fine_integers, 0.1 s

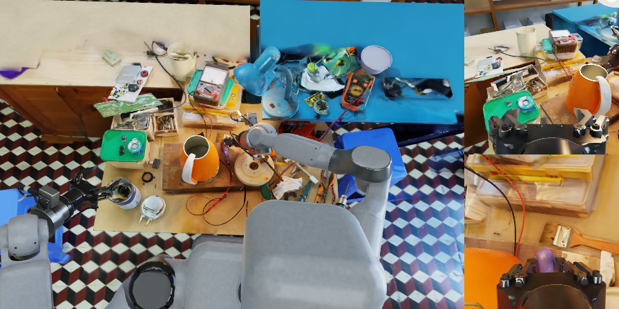R 541 113 57, 23 47 -85, 28 -87 -40, 29. L 295 453 325, 75 -30 -60, -37 -93 0, 88. Camera 16 59 1258, 37 1 -93, 8 -100 2
54056,11315,5720,-26344,-3080,-4041,2890,29522,45321,32529,26157,-5020,13175,8780

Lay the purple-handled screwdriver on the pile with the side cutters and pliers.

52428,10133,10861,-26567,-2800,-4252,1004,29522,45321,32529,26157,-5020,13175,8780
